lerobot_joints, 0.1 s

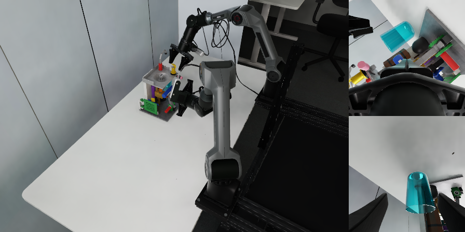R joints -4 128 -97 32 59 91, 480 -250 117, 19 46 -87, -92 38 0, 76. L joints -53 128 -52 -31 -52 -48, 360 -49 107, 81 -46 -36, -1 61 -79, 0. Camera -106 758 851, 37 -63 -69, -86 -51 0
{"right_j1.pos": -4.4, "right_j2.pos": 127.5, "right_j3.pos": -97.0, "right_j4.pos": 32.3, "right_j5.pos": 58.6, "right_j6.pos": 90.9, "right_grip.pos": 76, "left_j1.pos": -53.1, "left_j2.pos": 128.0, "left_j3.pos": -52.1, "left_j4.pos": -30.6, "left_j5.pos": -52.5, "left_j6.pos": -48.4, "left_grip.pos": 0}

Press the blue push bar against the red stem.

{"right_j1.pos": -4.4, "right_j2.pos": 127.5, "right_j3.pos": -97.0, "right_j4.pos": 32.3, "right_j5.pos": 58.6, "right_j6.pos": 90.9, "right_grip.pos": 75, "left_j1.pos": -51.3, "left_j2.pos": 128.5, "left_j3.pos": -53.9, "left_j4.pos": -29.1, "left_j5.pos": -50.8, "left_j6.pos": -48.1, "left_grip.pos": 0}
